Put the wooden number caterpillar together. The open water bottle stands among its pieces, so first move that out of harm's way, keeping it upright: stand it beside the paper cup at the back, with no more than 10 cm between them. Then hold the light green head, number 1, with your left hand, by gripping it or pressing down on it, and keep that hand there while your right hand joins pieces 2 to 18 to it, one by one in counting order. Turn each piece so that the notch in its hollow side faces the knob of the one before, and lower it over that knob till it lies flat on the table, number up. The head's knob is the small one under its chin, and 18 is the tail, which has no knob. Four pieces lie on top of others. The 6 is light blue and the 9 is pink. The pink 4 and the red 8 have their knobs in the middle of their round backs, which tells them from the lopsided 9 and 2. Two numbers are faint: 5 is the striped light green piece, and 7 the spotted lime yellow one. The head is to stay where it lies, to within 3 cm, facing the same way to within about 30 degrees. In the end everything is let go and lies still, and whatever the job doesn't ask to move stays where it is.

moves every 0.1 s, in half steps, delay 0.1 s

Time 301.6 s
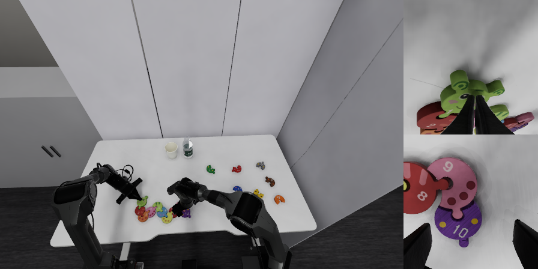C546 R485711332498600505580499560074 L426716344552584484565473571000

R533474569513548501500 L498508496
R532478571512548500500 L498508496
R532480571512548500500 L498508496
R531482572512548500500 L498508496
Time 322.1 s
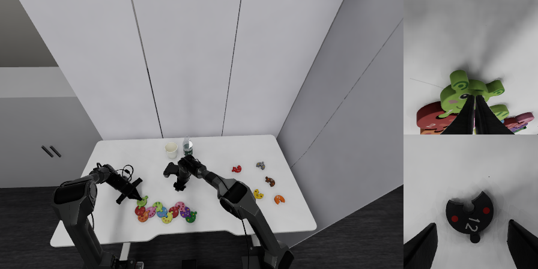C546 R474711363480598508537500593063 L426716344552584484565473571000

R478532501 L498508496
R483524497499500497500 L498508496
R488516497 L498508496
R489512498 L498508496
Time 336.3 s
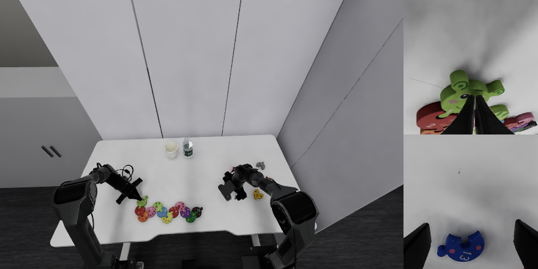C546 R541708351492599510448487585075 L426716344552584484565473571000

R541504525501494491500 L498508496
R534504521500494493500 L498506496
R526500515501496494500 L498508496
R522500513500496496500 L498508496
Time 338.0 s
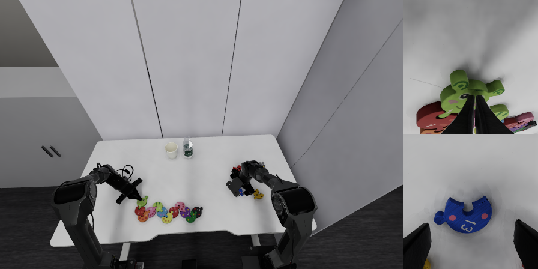C546 R552711357497599510445490583075 L426716344552584484565473571000

L498506496
L498508496
L498508496
L498508496
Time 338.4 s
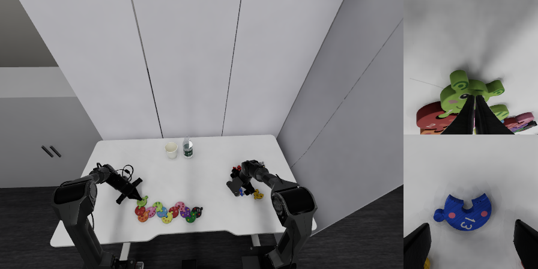C546 R552710357497599510445490583075 L426716344552584484565473571000

R502514497495498497500 L498508496
R507530492490496497500 L498508496
R507542492487496495500 L498506496
R503544495486498496500 L498506496
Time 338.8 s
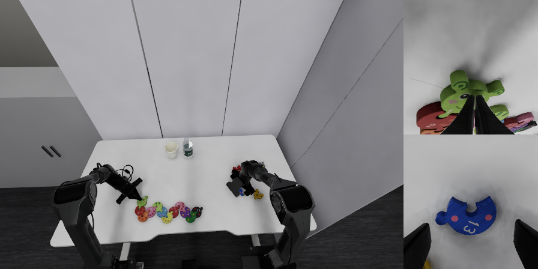C546 R553713356499600506444494582075 L426716344552584484565473571000

R501532498492500498500 L498508496
R500520500 L498508496
R500512500497500501500 L498508496
R499506502 L498508496
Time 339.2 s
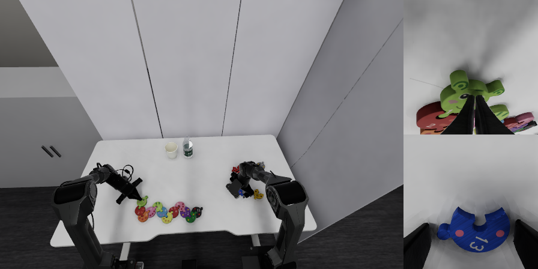C546 R553718355500600501443499582075 L426716344552584484565473571000

R498504503 L498508496
L498508496
L498508496
R497502501500500500492 L498508496
R497502501500500500492 L498506496
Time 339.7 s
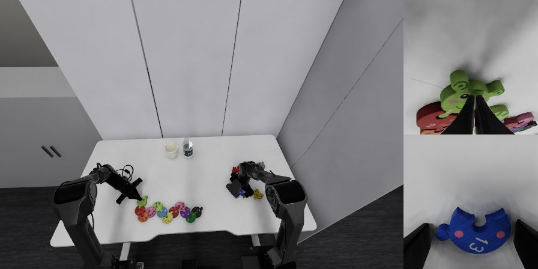C546 R553719356500600500443500582074 L426716344552584484565473571000

R497502501500500500485 L498508496
R497502501502500501485 L498508496
R498502499502500501485 L498508496
R498502499500500500485 L498508496
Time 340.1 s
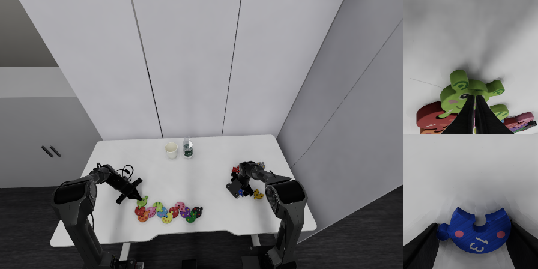C546 R553719356500600500443500582060 L426716344552584484565473571000

R499502497500500500492 L498508496
R499502497500500500492 L498508496
R498494499502500501492 L498508496
R499486497503500502490 L498508496
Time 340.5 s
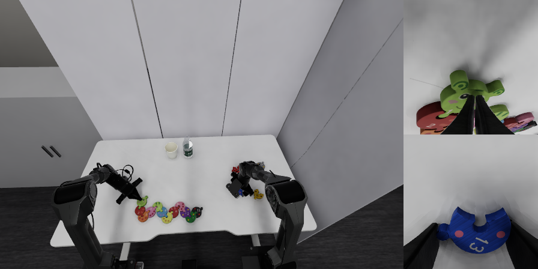C546 R553719356500600500443500582060 L426716344552584484565473571000

R499472497508500502490 L498506496
R500458500512500503490 L498506496
R499464502511500502490 L498508496
R499476502508500502490 L498508496
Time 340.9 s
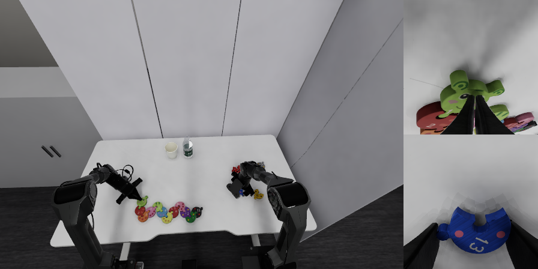C546 R553716355500600503442497582060 L426716344552584484565473571000

R500488500 L498508496
R500492500 L498508496
R499490502 L498508496
R499490502 L498508496
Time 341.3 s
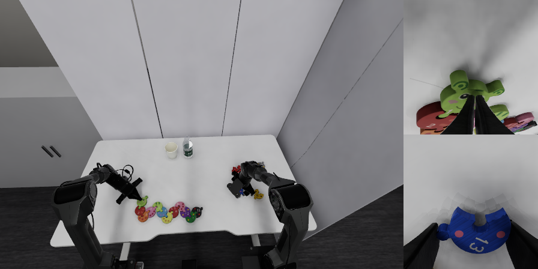C546 R553715355499600504442496582060 L426716344552584484565473571000

R499492502 L498508496
L498508496
L498508496
L498508496
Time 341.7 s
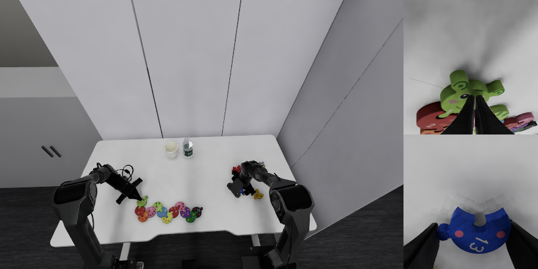C546 R553713356499600506442495582060 L426716344552584484565473571000

R486494492 L498506496
R473486486 L498508496
R452480476 L498508496
R433476464 L498508496
R436480462 L498508496
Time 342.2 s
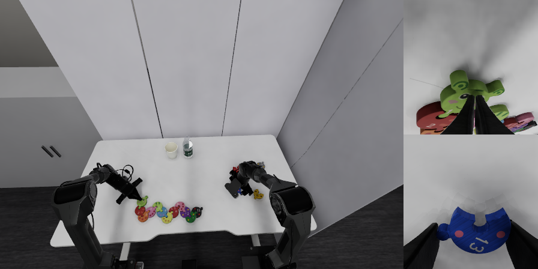C546 R550712355498600508442493581060 L426716344552584484565473571000

R435488457495500497490 L498508496
R433494456493498496490 L498508496
R427498454491498495490 L498508496
R446498465494498494490 L498508496
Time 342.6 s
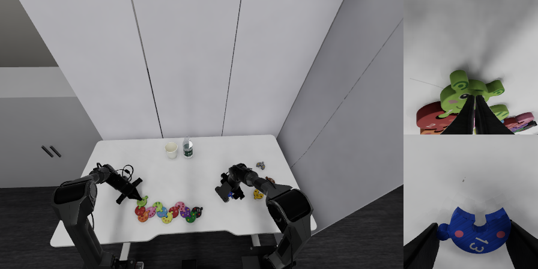C546 R536709348497600506441493581060 L426716344552584484565473571000

R444496469496498495490 L498508496
R437498469497498493490 L498508496
R426498465497498493490 L498508496
R445502472497500493490 L498506496
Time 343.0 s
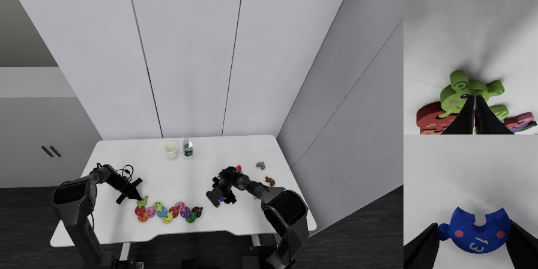C546 R528708343498600505440495580060 L426716344552584484565473571000

R445502472497500493490 L498508496
R438502468497500493490 L498508496
R432502466497500493490 L498508496
R443502471499500495490 L498508496
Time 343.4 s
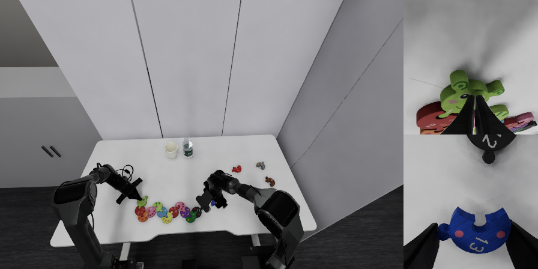C546 R516708337500600503439497579060 L426716344552584484565473571000

R453502477 L498508496
R460502481 L498506496
R464502483 L498508496
R469502486 L498508496
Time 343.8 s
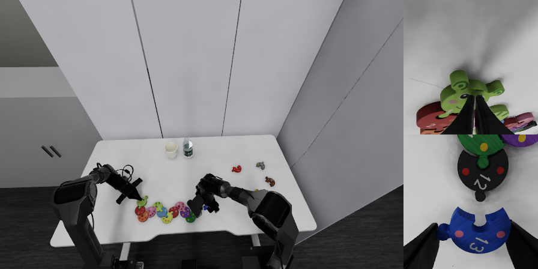C546 R508708333500600503439498579060 L426716344552584484565473571000

R482502491 L498508496
R492508498 L498508496
R497512501 L498508496
R501516503 L498508496
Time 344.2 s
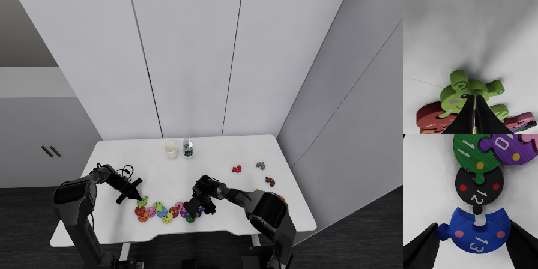C546 R505708331501600503439498579060 L426716344552584484565473571000

R501518505 L498506496
R501516505 L498508496
R504516505 L498508496
R506518506 L498508496
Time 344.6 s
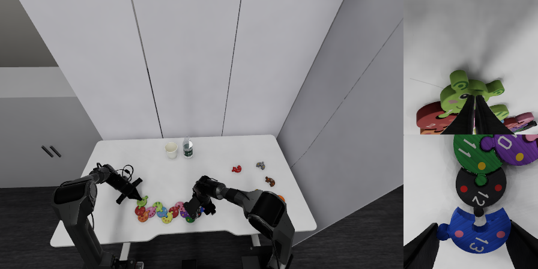C546 R505710331501600502439499579060 L426716344552584484565473571000

R506518506 L498506496
R506518506 L498508496
R506514506 L498508496
R506512506 L498508496
